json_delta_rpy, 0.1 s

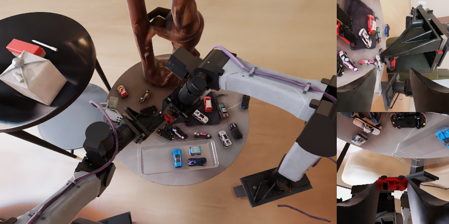R 273 5 149, 2 38 -92, -84 -50 -22, 40. L 263 43 161, 54 -83 -18, -14 -29 94, 49. Camera 20 75 738, 42 -11 -90, -27 -96 0

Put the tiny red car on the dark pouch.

{"right": {"position": {"x": 5.8, "y": -9.2, "z": -1.8}, "rotation": {"roll": -2.5, "pitch": -1.5, "yaw": 0.5}, "grip": 0.00}, "left": {"position": {"x": -7.4, "y": 12.4, "z": 2.3}, "rotation": {"roll": 0.0, "pitch": -0.3, "yaw": 0.4}}}
